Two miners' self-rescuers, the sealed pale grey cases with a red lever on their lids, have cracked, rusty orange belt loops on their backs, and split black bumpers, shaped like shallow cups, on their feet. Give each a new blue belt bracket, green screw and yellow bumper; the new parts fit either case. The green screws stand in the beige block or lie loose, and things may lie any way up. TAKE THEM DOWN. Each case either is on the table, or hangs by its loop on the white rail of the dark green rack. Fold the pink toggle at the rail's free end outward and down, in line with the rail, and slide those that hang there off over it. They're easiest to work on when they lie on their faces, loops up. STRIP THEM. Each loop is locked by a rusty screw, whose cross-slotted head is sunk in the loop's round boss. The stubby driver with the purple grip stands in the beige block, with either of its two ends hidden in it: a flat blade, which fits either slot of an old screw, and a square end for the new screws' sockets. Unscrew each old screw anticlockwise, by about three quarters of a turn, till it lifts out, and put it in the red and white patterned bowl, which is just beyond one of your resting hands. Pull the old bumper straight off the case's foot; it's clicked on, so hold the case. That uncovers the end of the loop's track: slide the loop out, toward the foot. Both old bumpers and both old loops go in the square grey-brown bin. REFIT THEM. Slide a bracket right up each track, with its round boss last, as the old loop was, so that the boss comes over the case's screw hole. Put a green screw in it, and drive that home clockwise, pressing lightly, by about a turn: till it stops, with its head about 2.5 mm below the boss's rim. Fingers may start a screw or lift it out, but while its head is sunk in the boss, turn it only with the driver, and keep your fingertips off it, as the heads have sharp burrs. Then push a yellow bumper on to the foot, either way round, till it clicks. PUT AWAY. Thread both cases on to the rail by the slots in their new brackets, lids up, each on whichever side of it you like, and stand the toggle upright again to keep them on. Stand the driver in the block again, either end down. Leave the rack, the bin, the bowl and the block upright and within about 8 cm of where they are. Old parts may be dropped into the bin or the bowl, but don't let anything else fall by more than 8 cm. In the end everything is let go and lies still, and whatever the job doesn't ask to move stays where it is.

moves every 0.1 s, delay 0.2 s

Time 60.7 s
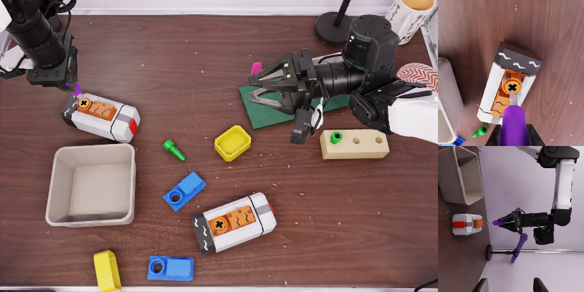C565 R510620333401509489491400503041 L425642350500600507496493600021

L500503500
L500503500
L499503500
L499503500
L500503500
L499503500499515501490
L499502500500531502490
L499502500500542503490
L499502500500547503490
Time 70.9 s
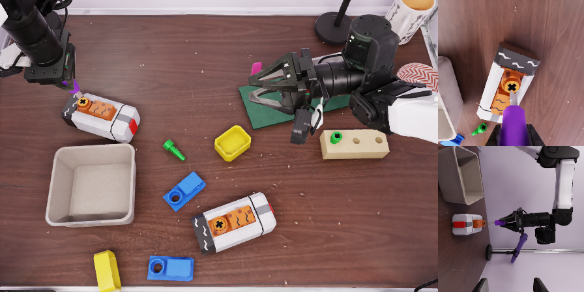C565 R510620333401509489491400503041 L425640350501600507495493600021

L501505499
L501505499
L501504499
L501503500
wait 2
L500498501
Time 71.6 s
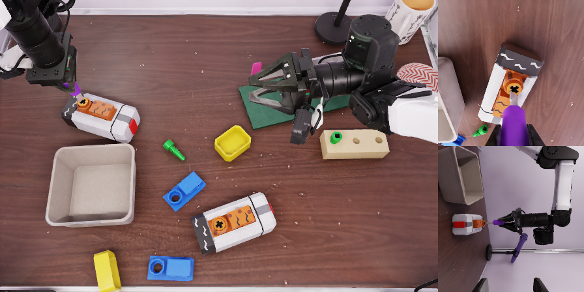C565 R510620333401509489491400503041 L425642350500600505495495600021

L500498501
hold
hold
hold
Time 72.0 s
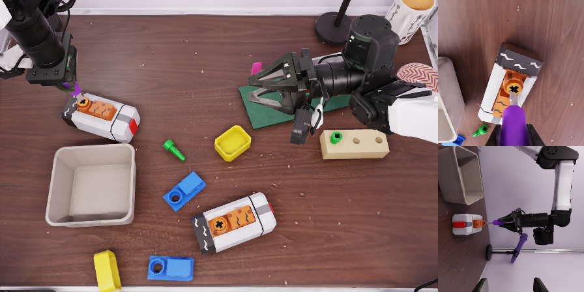C565 R511620333401509489491401504041 L425642350501600505495495600021

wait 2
R505506501490507496500 L500495500502501500490
R510513501480514491500 L500491500503502500490
R526521492465526484500 L504484496506511500490
R541524482454536479500 L508477493508520500490
R552521472450543477500 L522477481509541501490
R557520469450546475500 L533479471509558502490
R560526468452549475500 L542485462508570503490
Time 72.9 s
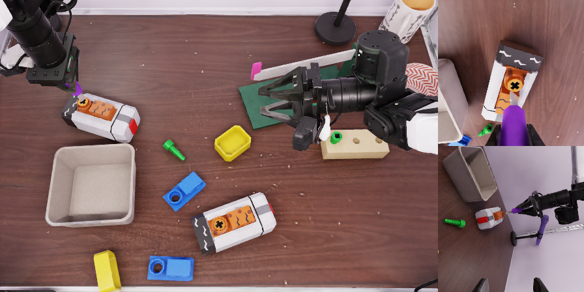C565 R519625328404525510481410539041 L427640348501600507510493599021

R563534466453551474500 L546490461508575504490
R565536464457553474500 L545494462507575504490
R565533463462553475500 L544495463507575503490
R560527465470550477500 L544494463507575503490
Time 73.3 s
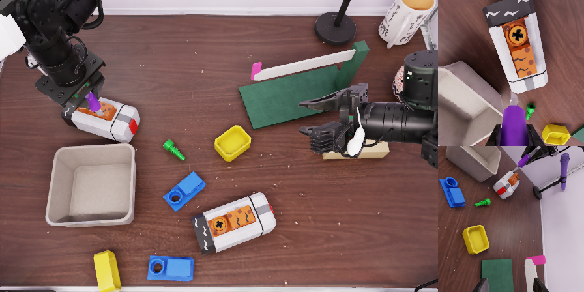C565 R536624320422551536491434575041 L442638334504600507572492569021

R556519468477547479500 L544494462508575502490
R542509477485536485500 L544493462508575501490
R530498486493527490500 L543494462508575501490
R517494495498516495500 L543494463508575501490
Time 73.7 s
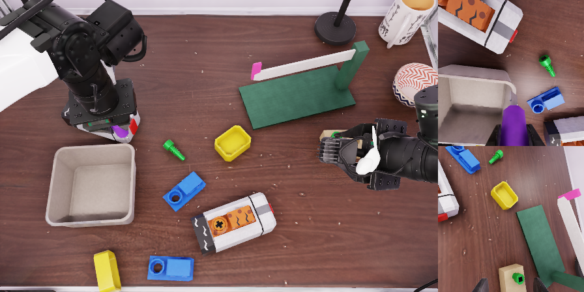C565 R549630309452575546513454588041 L456638320505600505600495503021

R507493499501508499500 L544495462507575501490
R502492501502504501500 L544495462507576501490
R500491501502503502500 L545495464507575500490
R499491501502502502500 L546496466507575500490
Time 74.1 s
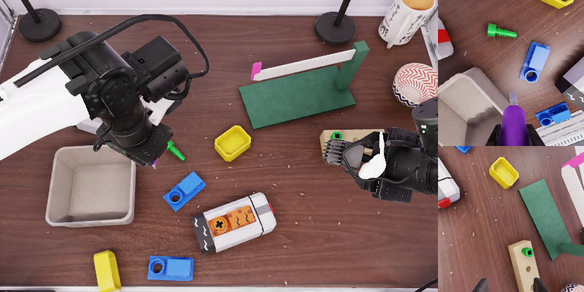C565 R552630307460578548520456588041 L470637307507600503575497434021

R499491501502502502500 L545500466506575502490
R499491501503502502500 L545503464506574503490
R498491501503502502500 L545503464505572502490
R498491501503501501500 L537506472504557502490
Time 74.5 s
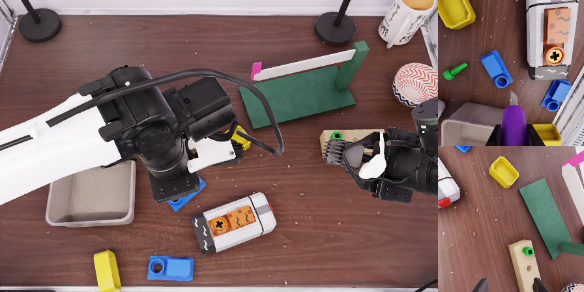C565 R553630307460578548521457588041 L486636295509600503511502401021

R497493501 L531509480503543502490
R498497500 L518512491501523503490
R498501499500499500500 L510513497500510502490
R499502499 L503508500500503502490
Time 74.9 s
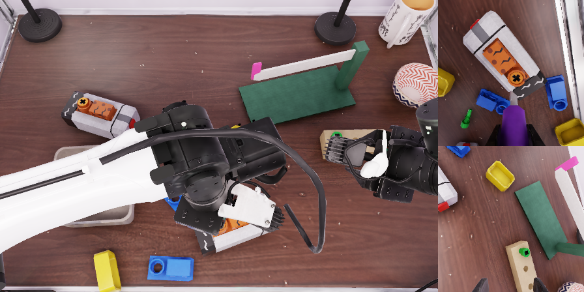C565 R552627307460576550522455586041 L498638287508600501463504407021

R499502499 L501503501
R499502499 L501502501
R499502499 L502502502
R499502499 L502502502
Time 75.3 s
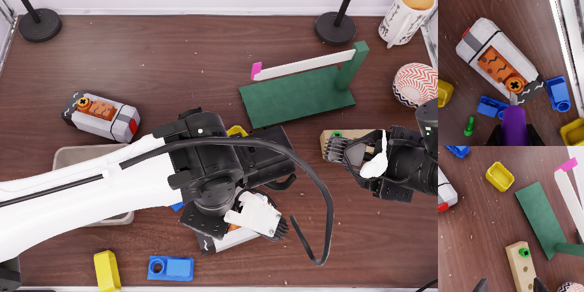C565 R552627307460576550522454586041 L498640286506600500461503408021

R499502499 L502502502
R499502499 L501501502
L501501501
L502500501
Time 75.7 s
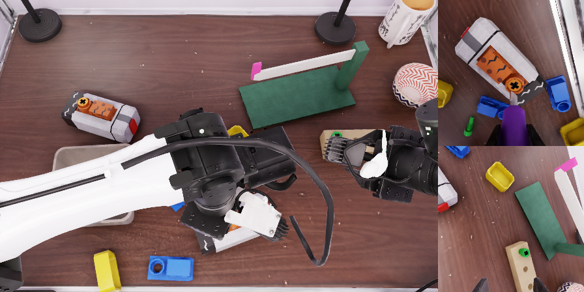C565 R552627307459576550522454586041 L498641287506600501460503408021

L501500502
L501500501
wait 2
L501502501500494499490
L501504500499489500490
L500508500498482501490
L498513499497477503490
L498514499497480503490
L497514499498485504490
L497510498498490503490
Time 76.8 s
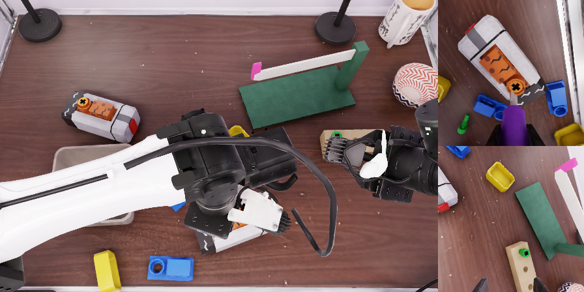C565 R552627307459576550522454586041 L499642287505600500473502404021

L497508498499494502490
L497506498499495502490
L496506498499496502490
L496504498499497502490
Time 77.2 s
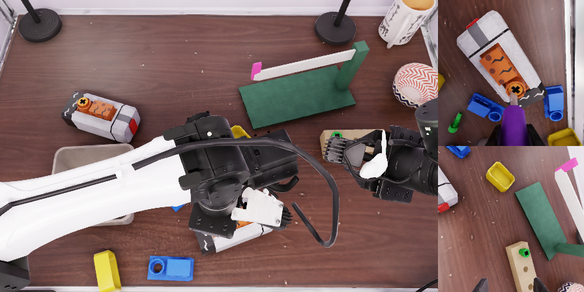C565 R552627307460576550521455586041 L499643287505600500478501402021

L496504498499497502490
L497504498499497501490
L498503499
hold
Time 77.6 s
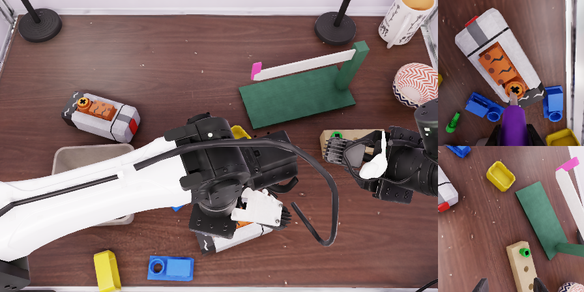C565 R552628307460577550521455587041 L498644287503600500480500402021

L501498500
L501497500
L501497500
L500497500
